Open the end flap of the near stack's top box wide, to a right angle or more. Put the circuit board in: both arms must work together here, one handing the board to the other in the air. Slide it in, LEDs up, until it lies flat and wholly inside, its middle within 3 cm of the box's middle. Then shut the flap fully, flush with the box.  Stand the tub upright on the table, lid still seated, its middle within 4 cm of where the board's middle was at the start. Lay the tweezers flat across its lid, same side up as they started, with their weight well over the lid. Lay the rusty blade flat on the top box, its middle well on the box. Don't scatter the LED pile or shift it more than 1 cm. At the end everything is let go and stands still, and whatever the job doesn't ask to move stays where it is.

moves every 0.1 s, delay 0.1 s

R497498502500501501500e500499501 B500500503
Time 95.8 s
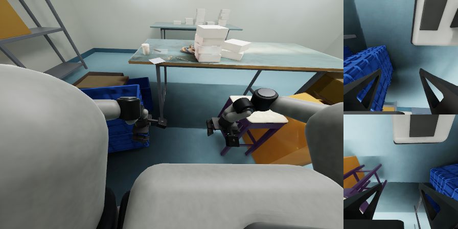C547 R562615323499600501400499503089e622541266 L470616324498600502501502400089e417528270

R490494509501505506500e499498502
R480486520502511512500e498495505
R473478532503517517500e496492508
R467468543505520521500e495489510
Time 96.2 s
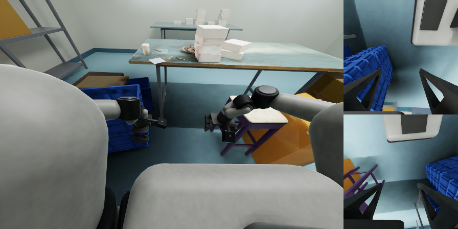C547 R557611329488599503402487513089e622539267 L470616324498600502501502400089e417528270

R465457555508523524500e493487512
R467447564510525526500e492484513
R473438571512527526500e490480514
R482431576515528525500e488477514
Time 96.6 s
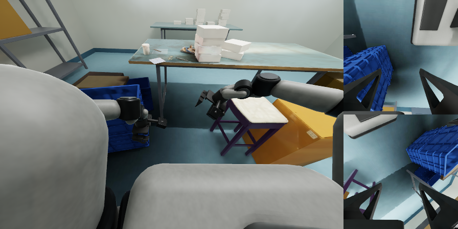C547 R542590355455585528427447543089e618532272 L470616324498600502501502400089e417528270

R492425576518528524500e487474513
R503422573519529521500e486473512
R513422567520529518500e485472510
R521423557521527515500e484472508
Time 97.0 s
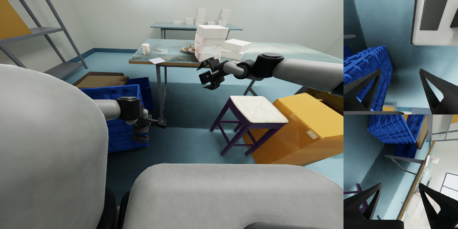C547 R542563382451560563464420548089e614523277 L470616324498600502501502400089e417528270

R527428546520525511500e484472505
R531433536519524508500e485474503
R529440525518521505500e486477502
R525451515515516503500e488481500
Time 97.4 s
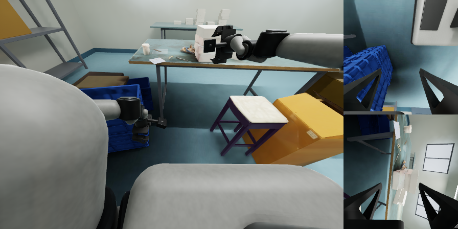C547 R555531401475528593494404527089e607512279 L470616324498600502501502400089e417528270

R520465509510512502500e491486500
R514480505506508501500e495492500
R506494502502504500500e498497501
R502503501
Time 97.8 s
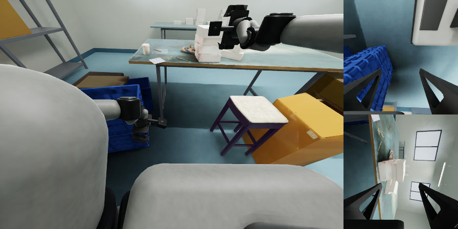C547 R560520403485517597497401517089e604507278 L470616324498600502501502400089e417528270

R503505501
R503506501
R503505501
R503505501
R502504501
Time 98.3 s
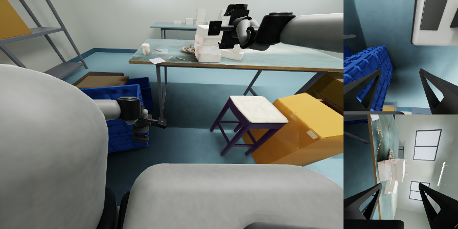C547 R560520403486517598497401517089e604507278 L470616324498600502501502400089e417528270

R501503501
R501503500
R501502500
hold
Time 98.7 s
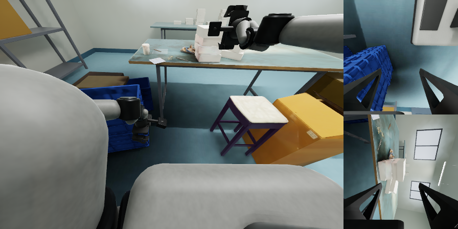C547 R560521403486518597498402517089e604507279 L470616324498600502501502400089e417528270

hold
L500498508502500500500e500500501
L499491530507502500500e501502506
L499479560515503500500e503505511
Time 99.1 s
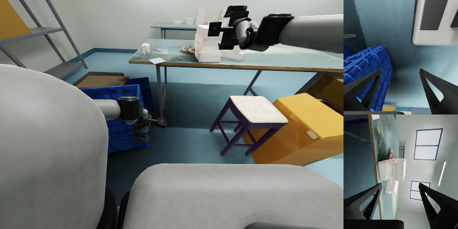C547 R560521403486518597498402518089e604507279 L469616327497600504501504400089e417528271

L501466584521504499500e504507517
L501455593523505499500e506509520
L498442598526504499500e507510521
L496432594526503498500e508510521
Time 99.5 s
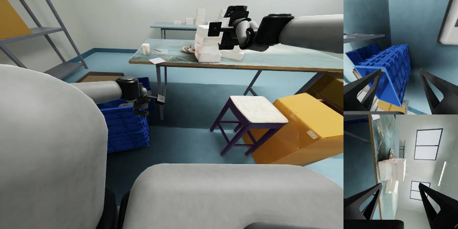C547 R560521403486518597498402518089e604507279 L468598362498594535497535406089e419530277

L492429583524501498500e509510520
L488431569521500498500e509509518
L488440553517500498500e508508515
L489456536512499499500e506507512
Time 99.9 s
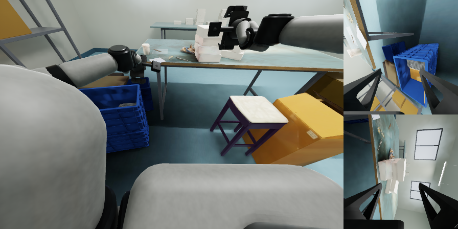C547 R560521403486518597498402518089e604507279 L462568395500576564498564424089e422533284

L494477519506500499500e504506507
L501494506e502504503
L502503501
L503503500
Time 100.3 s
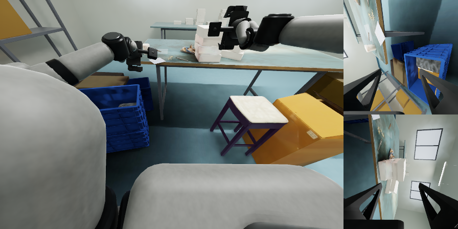C547 R560521403486518597498402518089e604507279 L459558403500570571499571430089e423535287

L502502500
L502501500
L502501500
hold
hold
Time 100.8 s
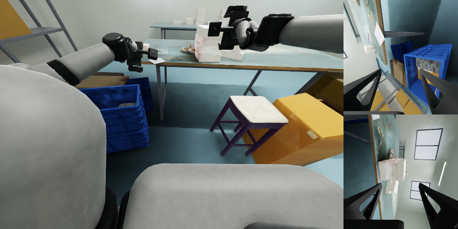C547 R560521403486518597498402518089e604507279 L460558403501571571499571429089e423535287

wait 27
B505498500
B509497500
B514495500
B517494500
B518494500
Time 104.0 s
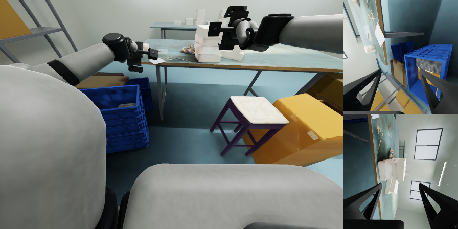C546 R557520404486518597498402518089e601507279 L457558403501571571499571429089e420534287

B518494500
B518494501
B518494501
B518494500
